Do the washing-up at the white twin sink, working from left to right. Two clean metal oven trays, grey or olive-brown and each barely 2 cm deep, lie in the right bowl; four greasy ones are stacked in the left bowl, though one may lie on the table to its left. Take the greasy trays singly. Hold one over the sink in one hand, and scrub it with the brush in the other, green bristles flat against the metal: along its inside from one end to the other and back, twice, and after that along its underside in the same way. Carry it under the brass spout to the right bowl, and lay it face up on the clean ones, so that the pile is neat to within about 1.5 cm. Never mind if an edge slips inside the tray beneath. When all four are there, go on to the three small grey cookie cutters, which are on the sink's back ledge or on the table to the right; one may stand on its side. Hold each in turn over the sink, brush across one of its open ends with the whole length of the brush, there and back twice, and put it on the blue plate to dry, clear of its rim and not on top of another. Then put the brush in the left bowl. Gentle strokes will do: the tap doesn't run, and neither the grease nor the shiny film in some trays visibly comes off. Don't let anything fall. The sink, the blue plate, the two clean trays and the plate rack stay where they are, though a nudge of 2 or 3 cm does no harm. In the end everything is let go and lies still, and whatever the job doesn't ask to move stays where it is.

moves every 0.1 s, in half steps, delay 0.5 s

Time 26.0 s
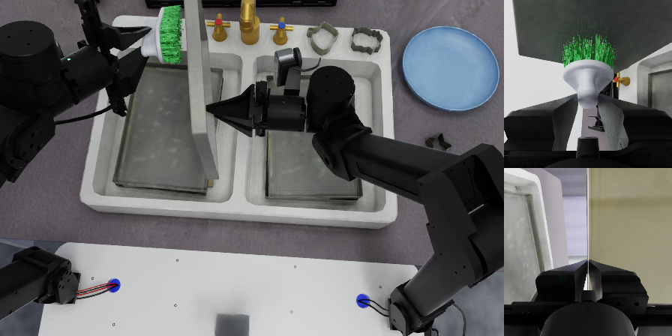C571 R485651332400499506501400501002 L466637354559532575502592460023

R499504509503506499499
R499502509504506500499
R499502509504506500499
R499502509504506500499
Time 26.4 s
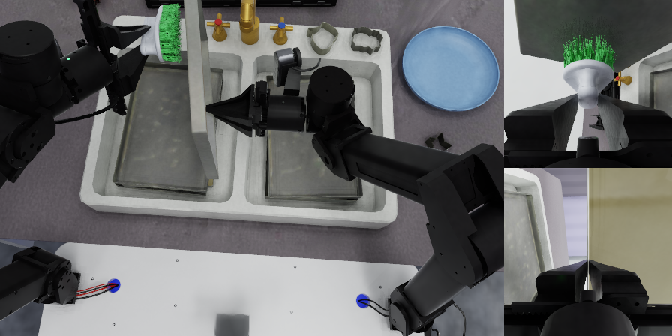C571 R485652332400500506500400501002 L466637354558531575502592460023

R501502510504506500499
R501502510504506500499
R499502509504506500499
R499502509504506500499
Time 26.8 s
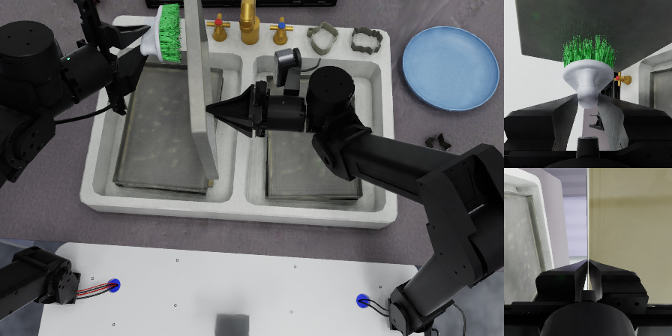C571 R485652331400500505500400502002 L466637354558531575502592461023

R501502510504506500499
R501502510504506500499
R499502509504506500499
R499502509504506500499
R499502509504506500499
R501502510504506500499 L506500501
R501502510504506500499 L511500502
R500502507504506500499 L513498501
R500502507 L512496503
R500502507 L512494503
R500502507 L512492503
R500500507 L512492503
R500502507 L512492503
R500502504 L513494501
